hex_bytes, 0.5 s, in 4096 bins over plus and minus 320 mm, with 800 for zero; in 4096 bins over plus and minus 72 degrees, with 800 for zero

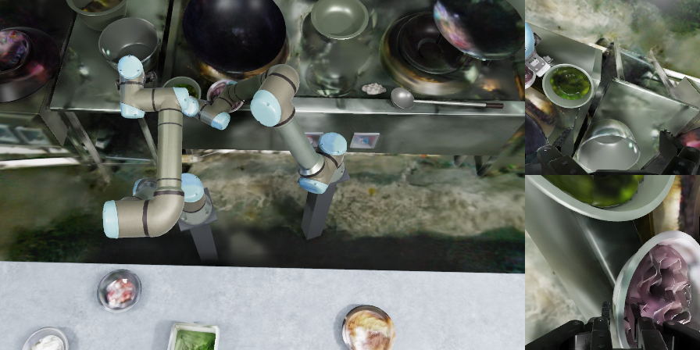R -215 1870 1324, 26 80 53, 44 -59 67, 23. L -477 1476 1165, -18 87 46, -94 -2 -33, 87. Camera 1920, 0 89 46, 100 0 0

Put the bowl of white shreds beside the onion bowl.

8038046337FE7FD7FE7B7800800800800800800000
